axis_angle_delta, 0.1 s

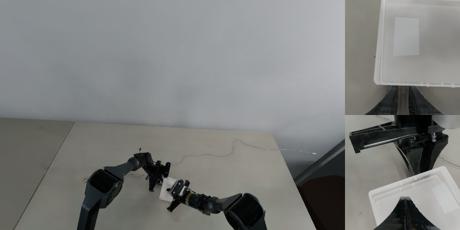R 281 3 54, 43 71 -56, 85 -52 -1, 0. L 340 52 18, -7 -36 -93, -99 14 2, 15. Camera -60 -3 964, 69 1 -72, 5 -100 3

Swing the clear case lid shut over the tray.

right position: 0.0 0.7 -0.6; rotation: 0.86 -0.51 0.08 1.4
left position: 0.1 -0.2 -0.1; rotation: -0.03 -0.02 1.00 1.0; gripper: 1.5
